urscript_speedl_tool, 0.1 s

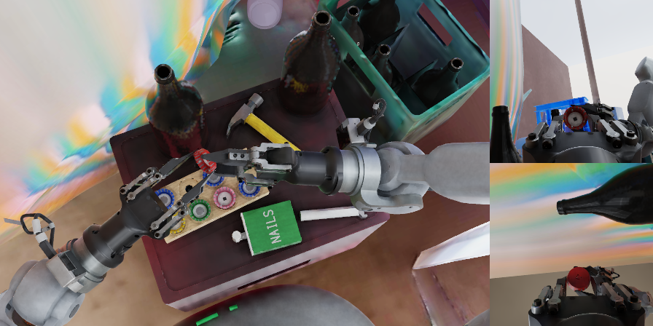R -52 809 230, -96 -28 -1, -28 96 -7, 36. L -61 808 225, 76 -32 56, 63 13 -77, 36. Camera 1389, 0 96 27, 100 0 0

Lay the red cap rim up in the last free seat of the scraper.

speedl(in_tool([0.000, 0.000, 0.000, 0.00, 0.00, 0.00]), a=5) # right
rq_move(123) # right
speedl(in_tool([0.000, 0.000, 0.000, 0.00, 0.00, 0.00]), a=5) # left
rq_move(255) # left
